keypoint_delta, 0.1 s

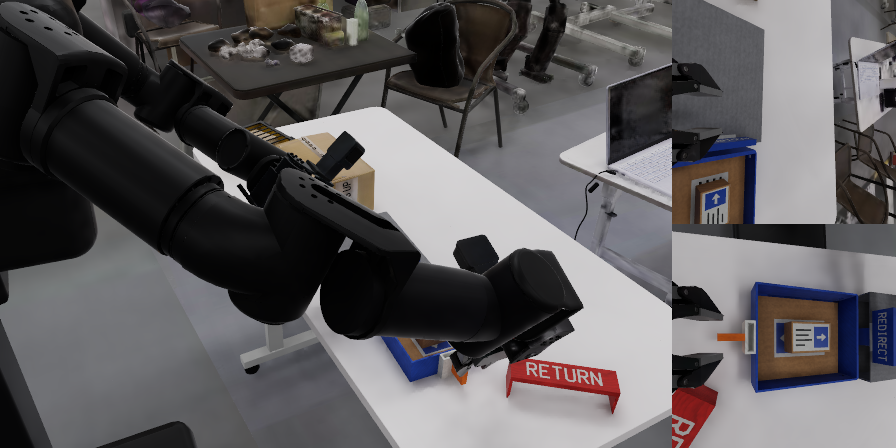R 199 688 651, -15 90 40, 93 0 37, 33. L 50 634 906, 68 68 29, 39 0 -92, 32. Camera 761, 0 56 83, 100 0 0

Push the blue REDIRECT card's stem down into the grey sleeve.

R500500500505500502496500499 L505507482505497496503497505
